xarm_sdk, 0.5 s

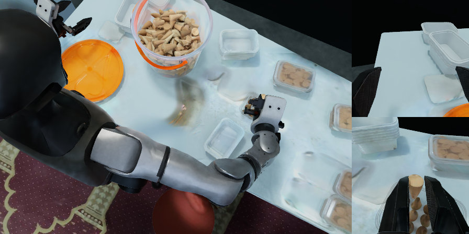R 295 -359 88, 87 21 -44, 24 -97 0, 15. L 300 215 108, 92 -25 -29, -25 -97 4, 82. Camera -7 -249 828, 20 10 -97, 44 -90 -1
right.set_servo_cartesian([294.9, -359.5, 88.5, 179.9, -63.7, 13.9])
right.set_gripper_position(156)
left.set_servo_cartesian([300.0, 214.9, 107.5, 172.8, -72.8, -7.5])
left.set_gripper_position(850)

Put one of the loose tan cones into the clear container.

right.set_servo_cartesian([287.8, -372.0, 80.1, 182.0, -64.1, 8.2])
right.set_gripper_position(110)
left.set_servo_cartesian([300.0, 215.0, 107.6, 172.8, -72.8, -7.5])
